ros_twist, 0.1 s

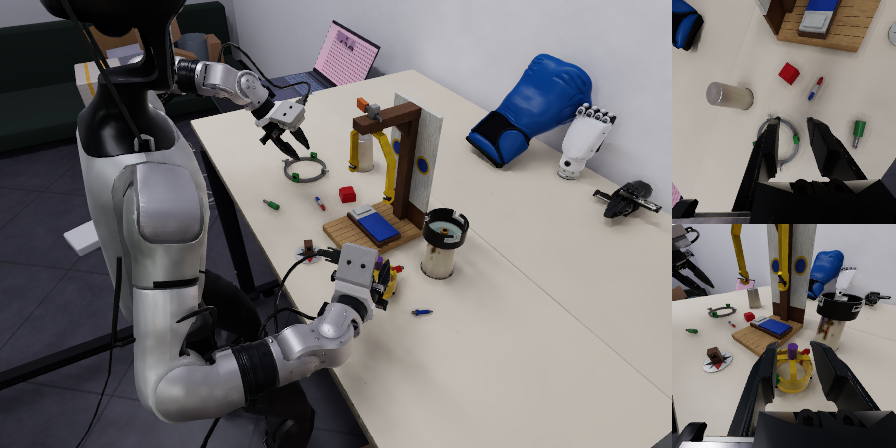R 271 -152 90, 77 64 -10, 64 -77 1, 36. L 302 189 109, 50 -32 -80, -83 -42 -36, 30. Camera -11 -546 585, 36 67 -65, 88 -48 -1

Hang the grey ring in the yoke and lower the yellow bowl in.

right_twist: {linear: {x: 0.000, y: 0.000, z: 0.000}, angular: {x: 0.00, y: 0.00, z: 0.00}}
right_gripper: {position: 0.036}
left_twist: {linear: {x: -0.012, y: 0.058, z: -0.078}, angular: {x: -0.09, y: 0.54, z: 0.32}}
left_gripper: {position: 0.031}
